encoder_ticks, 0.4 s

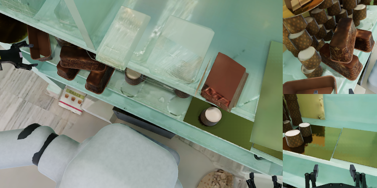R joints -46 1 63 -116 26 6 73, 217 -413 84, 91 33 -25, 34 -94 0, 70. L joints 85 55 -70 -84 -47 -22 -70, 231 544 98, 62 -51 -60, -74 -64 -23, 71. Camera 91 -7 929, 23 12 -97, 46 -89 0
1529,2057,2764,729,2346,2113,2875,70,3018,2676,1254,1095,1510,1798,1252,71

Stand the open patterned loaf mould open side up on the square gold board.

1529,2057,2764,729,2346,2113,2875,71,3019,2683,1264,1099,1511,1796,1259,35
